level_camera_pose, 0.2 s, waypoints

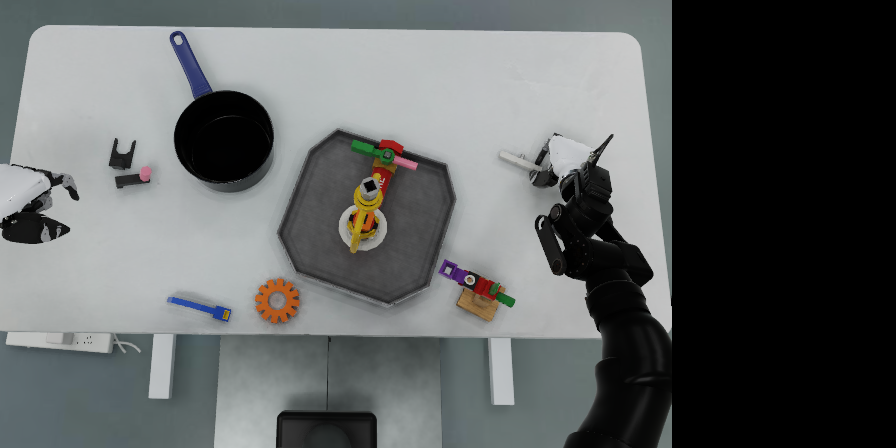R 367 1034 365, -46 86 20, 39 0 92, 10, tips -54 121 195, -56 171 188, -64 128 153, -84 130 144, -104 131 134. L -390 843 227, 63 77 -12, 19 0 98, 40, tips 39 122 193, 43 186 194, 56 131 159, 76 135 150, 96 137 141. Camera 993, 0 97 24, 100 0 0
R592759341454586520539500592010t500500500i500500500m500500500r500500500l500500500 L403711307563577488519500598040t500500500i500500500m500500500r500500500l500500500

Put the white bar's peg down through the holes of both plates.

R592759341454586520539500592000 L403711307563577488519500598044
